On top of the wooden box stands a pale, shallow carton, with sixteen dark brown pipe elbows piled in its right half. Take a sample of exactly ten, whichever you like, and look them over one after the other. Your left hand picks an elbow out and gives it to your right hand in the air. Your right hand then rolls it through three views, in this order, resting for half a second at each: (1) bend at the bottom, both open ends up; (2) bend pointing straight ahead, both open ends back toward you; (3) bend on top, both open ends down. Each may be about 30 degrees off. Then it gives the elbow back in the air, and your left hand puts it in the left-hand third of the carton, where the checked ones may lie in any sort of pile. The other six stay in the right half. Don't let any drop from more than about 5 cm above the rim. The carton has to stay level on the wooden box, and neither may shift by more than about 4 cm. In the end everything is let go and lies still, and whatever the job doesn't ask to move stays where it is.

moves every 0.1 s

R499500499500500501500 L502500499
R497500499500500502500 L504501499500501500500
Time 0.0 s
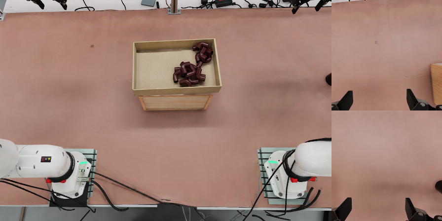C571 R637660406505600497600495507088e639594289 L389650410501600509600500492089e379591285

R492500496500500507500 L512502496500503500500
R487500493500501511500 L520503493500505500500
R480500489500501518460 L534505489501508499460
R475500484501501523460 L544505484501511499460
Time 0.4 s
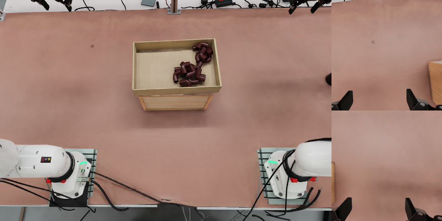C571 R632661406493600496600507505080e640594289 L395652409501600508599500488081e380591284

R468498478501501527460 L557507478502513498460
R463497473502501530469 L566507472502514498469
R457497468502502531486 L575507466503515498485
R452497465503502531492 L580507462503515497492
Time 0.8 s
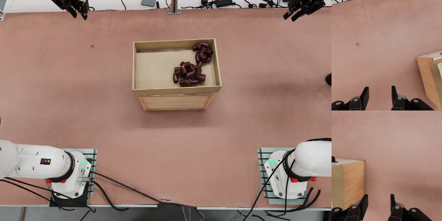C571 R620661400463593496593537504041e641592284 L416655403503600509596500474042e382591282

R450498463503503531500 L584508461503515497500
R448498462502503531500 L584509460503514497500
R449498462502503532500 L584510461503513497500
R449498463502503532500 L584510462503512497500
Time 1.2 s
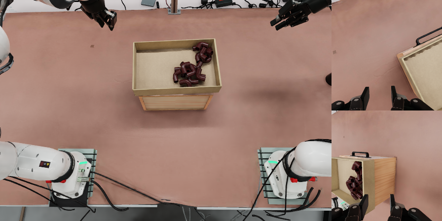C571 R603661391434575496575566502040e641591276 L443659393506599511591499458041e385591278

R449498464502503532500 L584510463502512498500
R449498464502504531500 L584510465502512498500
R449498465502504531500 L585510469502512498500
R449497465502504531500 L585512473502512498500
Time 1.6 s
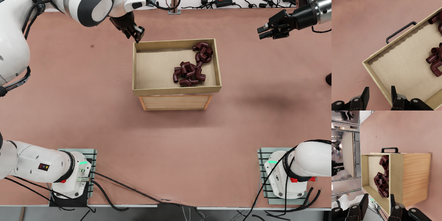C571 R589662384415553498553585500040e640590272 L466661382509599511584499446041e388591277

R452496467502504531500 L579512478503513499500
R456495468501503531500 L575510483503513499500
R463493471501502529500 L565507489503512499500
R469492475501502527500 L557505492503510500500
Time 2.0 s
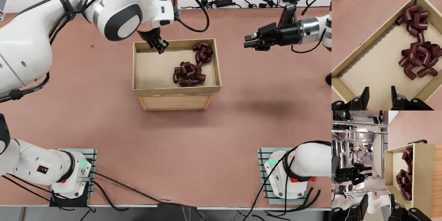C571 R573662374402521500521598499040e640590270 L490666372513598512575498433041e393593282

R477492483501502523500 L544503497503508500500
R483494488501502519500 L535501499502506500500
R489495495501502513500 L524499502502504500500
R493495498501502509500 L515497505
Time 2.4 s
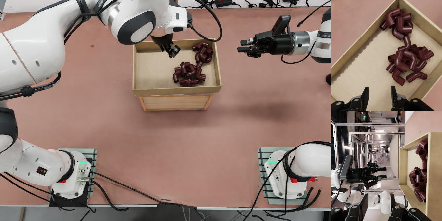C571 R569662370400505501505600499040e640590272 L499668369514598512570499428041e396594286

R496495501501501506500 L509496506
R497494501501501504500 L506495506
R498494501502501503500 L505495505
R498494502502501503500 L505496505
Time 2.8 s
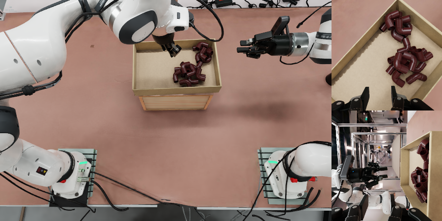C571 R568662370400503501503600499040e640590272 L501667370514598513569500428041e397595287

R498494501502501503500 L504497503
R498496501 L503499502
R499498500
hold
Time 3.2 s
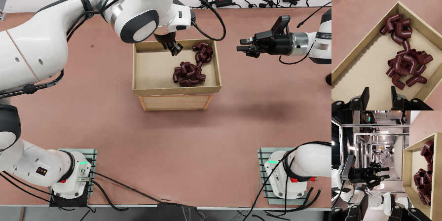C571 R567660370400501502501600500040e640590272 L502667371514598514569500428041e398595288

hold
L498500498
L498499498
L499499498
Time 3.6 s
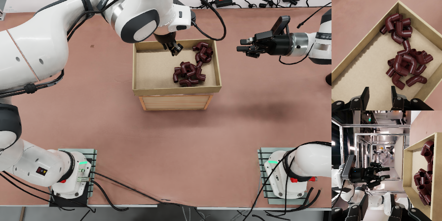C571 R568660370400500502500600501040e640590272 L502667371514598513569500428041e398595288

hold
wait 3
R500500500506500500500 L501501502499498497500
R500500500513500500500 L504503505498496494500
R500500500521500500500 L514510514495490485500
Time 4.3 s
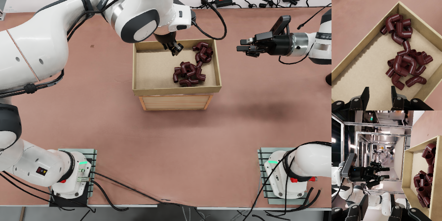C571 R568660370400500502500600509040e640590272 L503667371515598513571499430041e398595289

R500500500527500500500 L523518522492485477500
R500500500531500500500 L530528531488482472500
R500500500532500500500 L533534537485480470500
R500500500526500500500 L537536539483480470500
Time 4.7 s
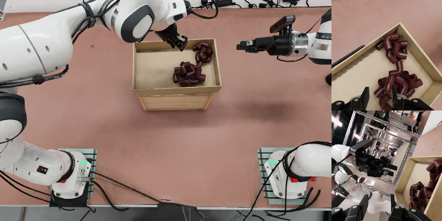C571 R567661370400500502501592539040e640590272 L512673379538592507578472444041e398598294

R500500500518500500500 L539534541482480470500
R500499500510500500500 L536529536482482472500
R500499500505500500500 L533522533482485473500
L524511525487490479500
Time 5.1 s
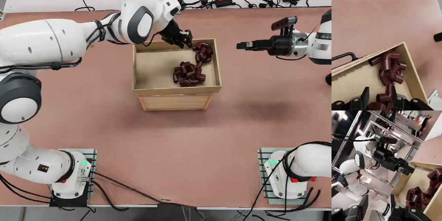C571 R567660370400500502501587550040e640590272 L521683388559581500576444467041e400604305

L515503519492493485500
L508496513496496490500
L505493508499498493500
L503493506500499495500
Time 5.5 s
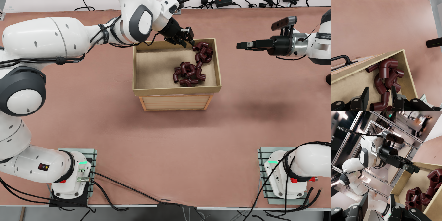C571 R567660370400500502501587550040e640590272 L524684390565576498573437474041e400606310

L501495505501499495500
L500496505500499496500
L499498505501500497500
L498501503
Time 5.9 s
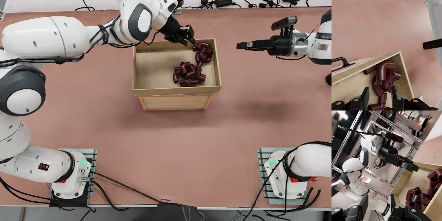C571 R567660370400500502501587550040e640590272 L525683392567574498571435474041e400606310

L499502501
L500502499
L500502498
L499502498
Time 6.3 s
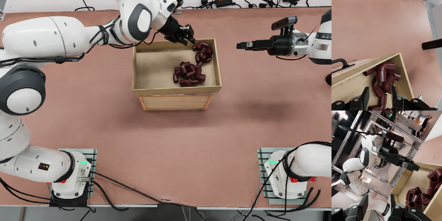C571 R567660370400500502501587550040e640590272 L525683392568574498571434473041e400607310

L499501499
hold
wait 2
L500501500502497499500
L502503500504495498500
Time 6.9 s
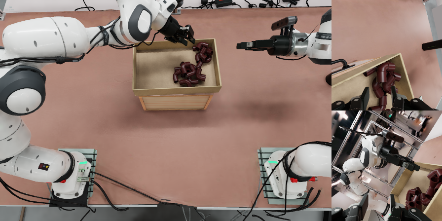C571 R567660370400500502501587550040e640590272 L525683393568573500570434474041e400607310

L507509499506493496500
L510514497508491496500
L513517497508492496500
L516518498508493497500
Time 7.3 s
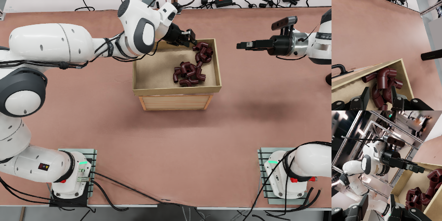C571 R567660370400500502501587550040e640590272 L528687393571569512570433475041e401607310

L514513499505495498500
L513509501502498499500
L509504502
L506501503
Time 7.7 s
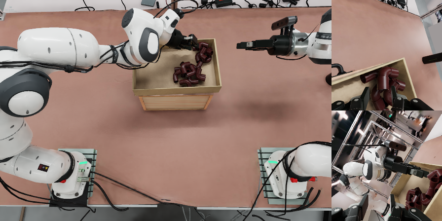C571 R567660370400500502501586550040e640590272 L530691392571568516570433475041e403608310

L505498504
L505498504
L505498504
L505498504
L507499504
L509501504
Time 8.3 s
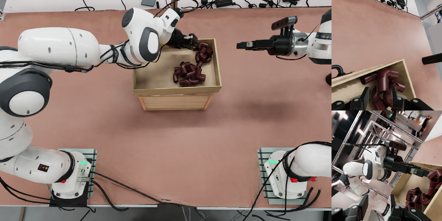C571 R567660370400500502501586550040e640590272 L531690392572568516570433475041e403608311

L512507504
L515511504
L514511504
L512510504
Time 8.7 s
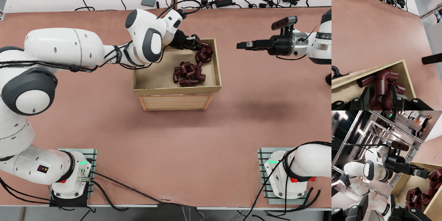C571 R567660370400500502501586550040e640590272 L534693393572568516569432475041e405610312

L509506504
L505503504
L503500503
L502500502
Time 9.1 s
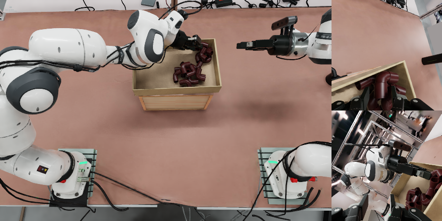C571 R567660370400500502501586550040e640590272 L535694393572567515569432475041e406611313

L501500502
hold
L501501501501500501460
L501501501500499500460
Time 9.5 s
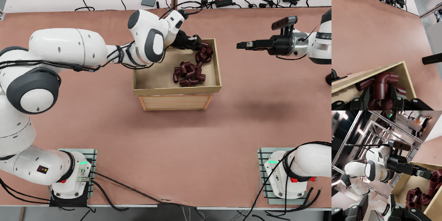C571 R567660370400500502501586550040e640590272 L535694394572568516569433474033e407612313

L501501500500499500460
L501500500499499500476
L501500500499499500478
L500500500500500500478
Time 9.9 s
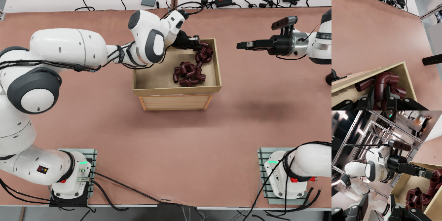C571 R567660370400500502501586550040e640590272 L535694394572568516569433475022e407612313

L500500500500500500478
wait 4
L499499500
L499498500
L495489499
L491479498
R493500500499500500500 L479461492502503501490
R485500500498500500500 L466445485503505502490
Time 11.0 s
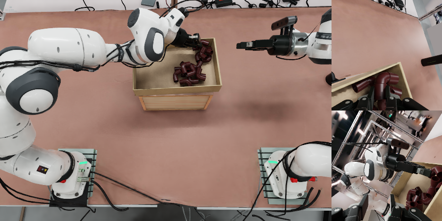C571 R567660370400499502501587550040e640590272 L535689395572567517569432474022e405610311

R461499501495500500500 L446433470506511504490
R440499502493501499500 L429431454510516506490
R419500501492500499500 L418440441512519507490
R408500500492499498500 L413452434513519509490
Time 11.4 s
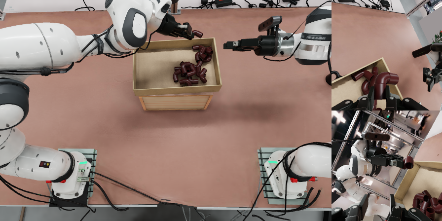C571 R551659369400499503501590544040e637590272 L521667388574566511564436457022e396599297

R407499501492499499500 L419466436513518509490
R411501505492500499500 L427474442513517508490
R431504510493500500500 L447486457510512506490
R449507513494500500500 L463495471507507504490
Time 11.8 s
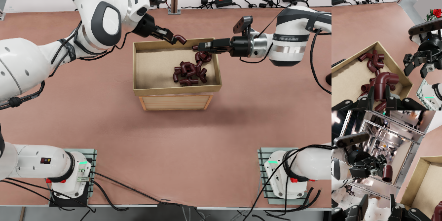C571 R528657367400501502502593538040e633590273 L505658376571570507560446441022e390591276

R471508515496500501500 L478501482504503501490
R484508516497501501500 L486505487
R491508514 L490505490
R493507511 L490504491
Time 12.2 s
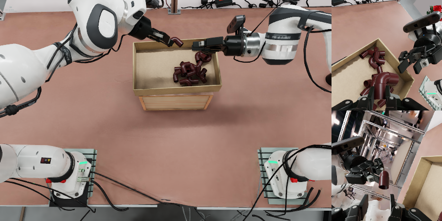C571 R522657368400500502501594535040e632591277 L502657373570571508560449439022e390590271

R493506510 L491502492
R494506509 L491501492
R494506508 L491501492
R495505506 L492500493
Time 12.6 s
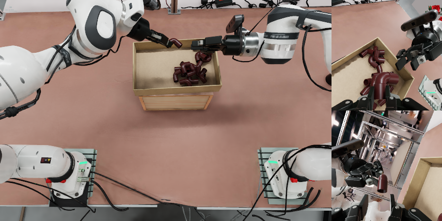C571 R521658370400500502501594534040e631591279 L500658372571570508559448438022e390590269

R497503504 L495499495
R499501502 L498499497
hold
R501499499 L502500501
